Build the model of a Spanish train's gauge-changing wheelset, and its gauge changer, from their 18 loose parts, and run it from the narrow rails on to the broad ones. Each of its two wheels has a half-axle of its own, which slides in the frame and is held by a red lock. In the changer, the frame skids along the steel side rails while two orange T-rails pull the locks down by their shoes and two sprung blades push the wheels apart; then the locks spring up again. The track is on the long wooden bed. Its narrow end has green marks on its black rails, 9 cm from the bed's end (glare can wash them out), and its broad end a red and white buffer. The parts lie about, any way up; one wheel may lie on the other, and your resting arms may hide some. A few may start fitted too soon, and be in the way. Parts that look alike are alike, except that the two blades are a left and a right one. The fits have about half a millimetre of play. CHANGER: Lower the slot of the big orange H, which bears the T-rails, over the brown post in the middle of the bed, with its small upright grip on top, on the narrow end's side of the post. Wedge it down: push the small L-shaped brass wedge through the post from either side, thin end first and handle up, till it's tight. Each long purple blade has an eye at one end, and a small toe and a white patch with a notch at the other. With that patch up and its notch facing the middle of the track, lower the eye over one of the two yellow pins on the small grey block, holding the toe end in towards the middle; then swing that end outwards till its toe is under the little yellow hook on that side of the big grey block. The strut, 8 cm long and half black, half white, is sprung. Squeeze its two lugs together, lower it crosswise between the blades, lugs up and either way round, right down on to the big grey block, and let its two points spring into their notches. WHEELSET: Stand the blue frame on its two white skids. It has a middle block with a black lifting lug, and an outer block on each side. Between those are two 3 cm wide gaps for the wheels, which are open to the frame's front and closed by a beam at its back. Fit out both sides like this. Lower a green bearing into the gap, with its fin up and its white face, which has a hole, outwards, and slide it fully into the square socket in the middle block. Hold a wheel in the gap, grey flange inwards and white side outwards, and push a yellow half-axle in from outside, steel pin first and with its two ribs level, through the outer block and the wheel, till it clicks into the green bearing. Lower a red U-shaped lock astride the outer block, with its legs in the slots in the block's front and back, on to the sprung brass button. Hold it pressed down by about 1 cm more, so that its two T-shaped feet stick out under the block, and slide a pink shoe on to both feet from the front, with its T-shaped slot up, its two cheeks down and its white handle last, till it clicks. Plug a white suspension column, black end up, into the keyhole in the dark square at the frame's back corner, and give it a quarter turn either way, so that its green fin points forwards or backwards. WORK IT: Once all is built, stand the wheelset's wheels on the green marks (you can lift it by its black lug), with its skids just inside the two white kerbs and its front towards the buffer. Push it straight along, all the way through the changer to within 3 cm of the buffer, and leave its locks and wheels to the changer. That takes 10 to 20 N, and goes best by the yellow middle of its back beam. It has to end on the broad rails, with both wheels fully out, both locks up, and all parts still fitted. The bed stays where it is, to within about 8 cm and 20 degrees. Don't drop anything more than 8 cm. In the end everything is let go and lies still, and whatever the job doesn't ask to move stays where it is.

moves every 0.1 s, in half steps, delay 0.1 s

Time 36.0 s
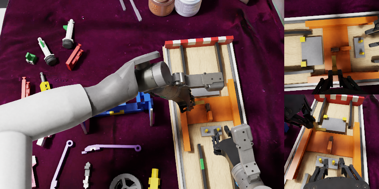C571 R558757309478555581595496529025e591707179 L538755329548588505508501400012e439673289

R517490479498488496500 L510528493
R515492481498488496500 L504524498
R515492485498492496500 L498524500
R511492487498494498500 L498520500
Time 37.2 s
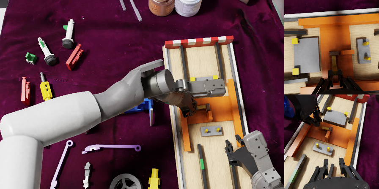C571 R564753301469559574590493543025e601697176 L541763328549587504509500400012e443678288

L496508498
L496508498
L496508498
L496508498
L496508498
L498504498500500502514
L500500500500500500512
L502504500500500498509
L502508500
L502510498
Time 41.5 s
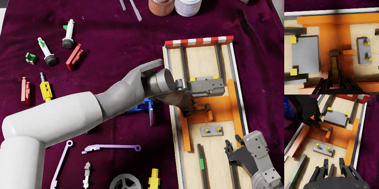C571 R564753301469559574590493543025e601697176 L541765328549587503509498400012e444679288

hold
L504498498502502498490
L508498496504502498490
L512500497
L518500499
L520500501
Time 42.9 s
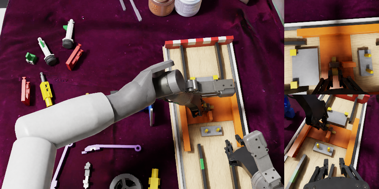C571 R564753301469559574590493543025e601697176 L547765328549587504509499400012e451680287

L500500500500500500490
hold
hold
hold
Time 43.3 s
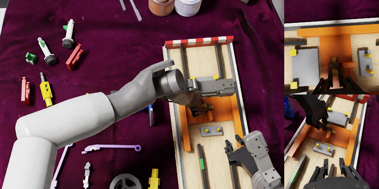C571 R564753301469559574590493543025e601697176 L548765328549587504509499400012e451680287

hold
L502500500500500500517
L502500500500500500517
L502500500500500500514
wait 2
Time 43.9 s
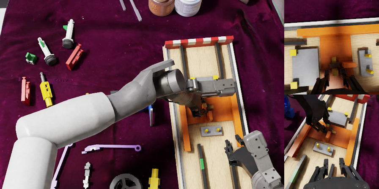C571 R564753301469559574590493543025e601697176 L548765328549587504509499400027e450680287

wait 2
L486474497500498500500
L470448496498496500500
L474456504
L468460500500492502500
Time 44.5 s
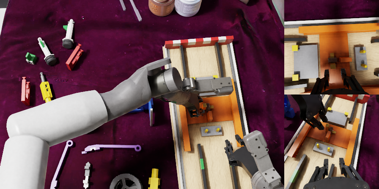C571 R564753301469559574590493543025e601697176 L544760328549587504510498401027e446678288

L453456489496488506500
L445446491496486506500
L468460496498490502500
R478502499498490498500 L465464492498490502500
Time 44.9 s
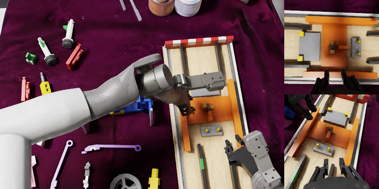C571 R564753301469559574590493543025e601697176 L536752326545589506519497402027e437675288

R454504499496482494500 L451458487496486504500
R444502501496478494500 L443452488496484506500
R460500502498486496500 L465468492498492504500
R462500504498486496500 L467468492498492502500e468476498
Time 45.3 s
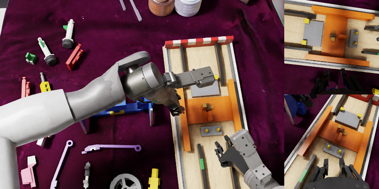C571 R556754301463563569584492553025e605698181 L527744324541591507528495404027e428674287

R448502501496480494500 L451460487496486504500e458472495
R442500504496478492500 L437452494499484508500
R460498504498486496500 L462468494498492504500
R460498504498486496500 L463468492498492502500
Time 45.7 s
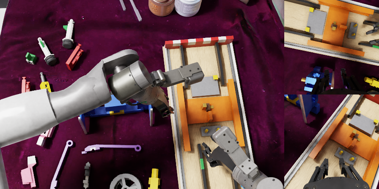C571 R547755301458567561577491563025e607699188 L518737321538592508536493407027e421671285

R450502501496480494500 L447464485496486504500e457446493
R440500502496478494500 L435458492499484508500
R462500504498486496500 L456472497500490506500
R462500504498486496500 L455476491500492504500
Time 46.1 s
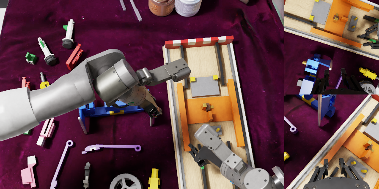C571 R537755301452570553568491573025e608702197 L509730319535593509545492411027e414663284

R454506501496482492500 L443474482496488506500e459438481
R442502504496478492500 L431470482497484508500e454424475
R460500506498486496500 L452478495500490506500
R460498506498486496500 L451486489500490504500
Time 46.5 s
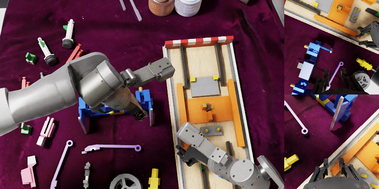C571 R529756300450574545559491580025e608705205 L500725315531595508552490415027e408654281

R450504501496480494500 L440486476496488506500e462448468
R440500504496478494500 L428484476497486508500e459438460
R462500506498486496500 L451488489500490506500
R460500506498486496500 L451494485500490504500
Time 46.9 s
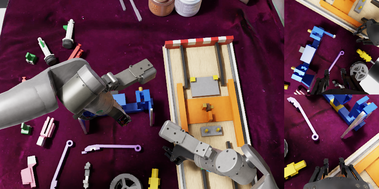C571 R519757300447577535547492588025e606707217 L488722311526596509560491421027e400645274

R452504503496482494500 L440496472496486504500
R440500504496478494500 L430496470496484506500e463460452
R462500506500486496500 L455498483498490504500e482458469
R462500506500486494500 L453498483498490506500
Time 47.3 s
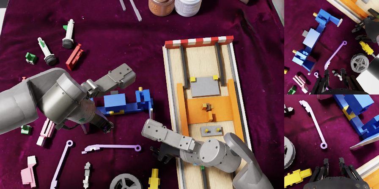C571 R509757300446580526536494593025e602709228 L477722306523597509567491427027e393641267

R452506501496480492500 L440500474496488506500
R440502504496478494500 L432500468496486506500
R462500508498486496500 L455500479496490504500e482476463
R462500506498486496500 L457506479496490504500e486474465
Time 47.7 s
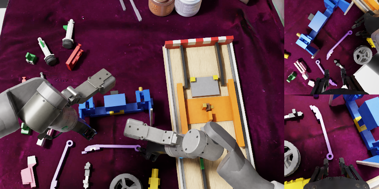C571 R500758300446583517524496597025e597708240 L466722301518598508574491433027e388638259

R452506503496482494500 L442512474498486506500
R442504502496478492500 L436516464496484506500
R462502506498486494500 L460510474496490502500
R468506508500490496500e468500528 L466522476496490502500
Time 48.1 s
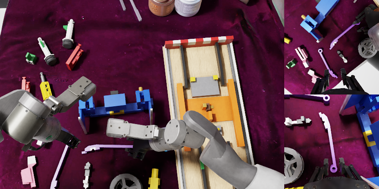C571 R491759299448585507512499599025e590707250 L455724296514599507580493440027e383637251

R466516504498488496500e463502524 L458536471496488506500e482518469
R458516499498486496500 L452544463494486506500
R476510503500490496500 L470528476496490504500
R490504503 L481538479496490502500
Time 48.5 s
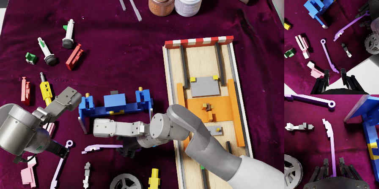C571 R484761300450586501504500600025e584707255 L447731290510599505585494448027e380641245

R500502504 L482556475496486504500
L478568467494484506500
L486544475494492504500e492538495
L489546477494492502500e494542496
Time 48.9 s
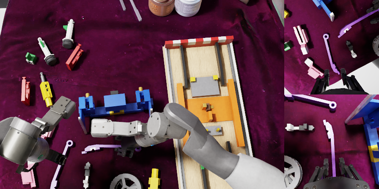C571 R484762300450587501502500600025e583707256 L444741286506600504590497456027e379644245

L491556479496488502500
L488558475494486504500
L489548479494490504500
L491526489496496504500e498524500
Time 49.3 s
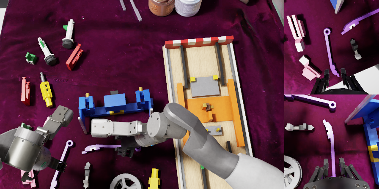C571 R484762300450587501502500600025e583707256 L442751283504600502593497463027e379650246

L495522490498496502500e498526496
L498524492
L496524492498496500500
L496520494498494502500
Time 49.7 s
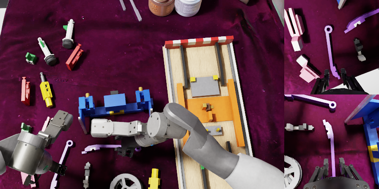C571 R484762300450587501502500600025e583707256 L441755281502600501594498466027e379653246

L496518496
L496516494
L496514496498498502500
L496514496e500516500
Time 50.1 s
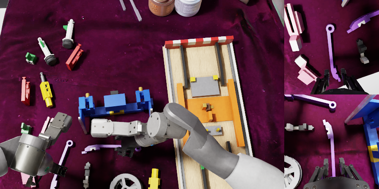C571 R484762300450587501502500600025e583707256 L440759280501600500595499468027e379654247

L496512496e498516496
L498508496
hold
hold
